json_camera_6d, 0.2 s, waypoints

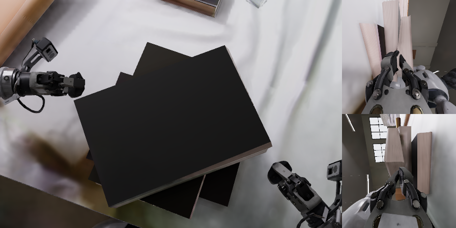R 244 121 733, -59 -75 29, 5 32 95, 0. L -226 -76 789, 100 -1 9, 8 -26 -96, 0. Camera 877, 0 -25 -97
{"right": {"position": [0.244, 0.121, 0.733], "rotation": [0.803, -0.577, 0.150, 0.051, 0.318, 0.947], "gripper": 0.000}, "left": {"position": [-0.226, -0.076, 0.789], "rotation": [-0.031, -0.966, 0.258, 0.082, -0.260, -0.962], "gripper": 0.000}}

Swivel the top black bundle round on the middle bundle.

{"right": {"position": [0.226, 0.122, 0.736], "rotation": [0.802, -0.577, 0.151, 0.050, 0.318, 0.947], "gripper": 0.000}, "left": {"position": [-0.210, -0.074, 0.791], "rotation": [-0.021, -0.966, 0.258, 0.090, -0.258, -0.962], "gripper": 0.000}}
